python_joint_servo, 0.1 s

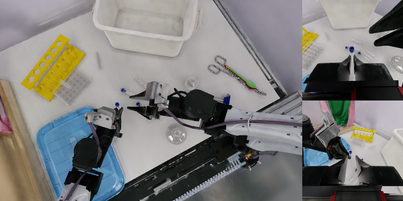R joints 41 73 24 45 -11 -1, 272 -27 179, 62 78 -5, 79 -62 1, 27. L joints -42 88 25 49 4 -2, 290 25 98, 67 -70 -25, -72 -70 5, 10. Camera 141 -27 741, 19 -9 -98, -47 -88 -1
right.servo_j([0.720, 1.269, 0.427, 0.784, -0.184, -0.024])
right.gripper.move(0.027)
left.servo_j([-0.738, 1.535, 0.438, 0.848, 0.076, -0.027])
left.gripper.move(0.010)

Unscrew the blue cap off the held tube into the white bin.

right.servo_j([0.738, 1.354, 0.434, 0.887, -0.141, -0.008])
right.gripper.move(0.028)
left.servo_j([-0.716, 1.543, 0.443, 0.974, 0.137, 0.005])
left.gripper.move(0.000)
